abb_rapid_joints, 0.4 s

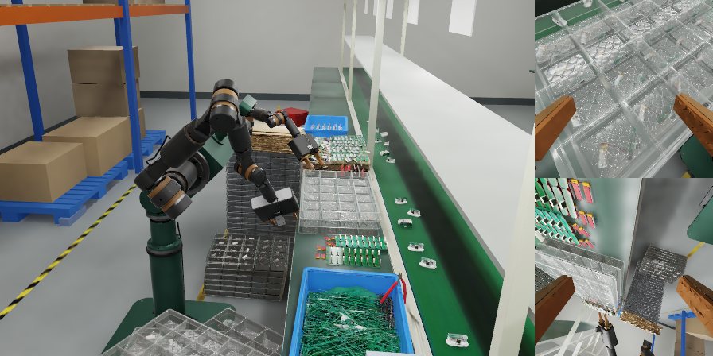R joints 88 75 114 127 135 11 -52, 498 -150 157, 24 59 -77, -94 -5 -34, 72. L joints -122 -7 80 -145 -65 52 -26, 596 425 172, 58 -39 -72, -56 -83 0, 72. Base. Camera 623 -1665 865, -11 93 -34, 99 12 0
T_ROB_R: MoveAbsJ [88.5,75.1,114.0,127.4,135.1,11.5,-51.8], vmax, fine, tool0;
T_ROB_R: g_MoveTo 71.9;
T_ROB_L: MoveAbsJ [-122.3,-6.7,80.2,-145.4,-65.5,52.3,-25.7], vmax, fine, tool0;
T_ROB_L: g_MoveTo 72.0;
Set_base [0.0,0.0,0.0];

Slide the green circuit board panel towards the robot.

Set_base [19.3,-6.8,0.0];
